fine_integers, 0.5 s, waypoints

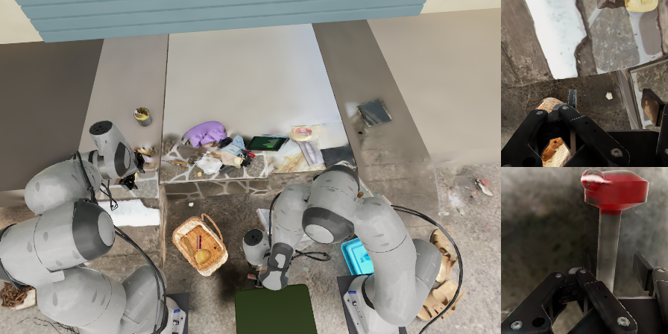R 123 -6 32, -24 -9 -97, -94 25 22, 48. L 498 458 316, 0 0 -100, 95 -32 0, 70. Camera -100 46 1378, 50 -3 -87, -9 -100 -2
12334,-589,3213,17821,-22775,-1204,4816,49824,45760,31617,-25506,-18311,61,6989

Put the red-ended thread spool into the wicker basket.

12403,-435,2736,17866,-22754,-1199,7,49825,45769,31608,-25497,-18310,68,6983
